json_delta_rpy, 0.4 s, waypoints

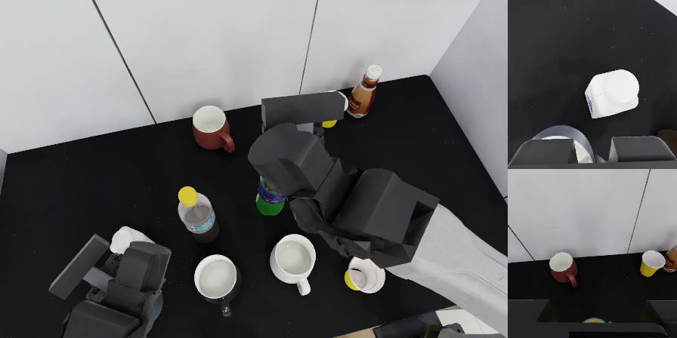R 372 -108 277, 84 -9 -53, -13 -99 -5, 28. L 277 182 100, 54 27 -80, 59 -80 13, 5. Camera 152 1 749, 41 -12 -90, -28 -96 0

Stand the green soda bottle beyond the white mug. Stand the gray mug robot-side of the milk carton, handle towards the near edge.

{"right": {"position": {"x": -0.1, "y": -4.8, "z": -31.1}, "rotation": {"roll": -3.4, "pitch": 1.2, "yaw": -5.1}, "grip": 0.00}, "left": {"position": {"x": -2.5, "y": -1.2, "z": -11.2}, "rotation": {"roll": 1.1, "pitch": -0.6, "yaw": 6.3}, "grip": 0.00}}
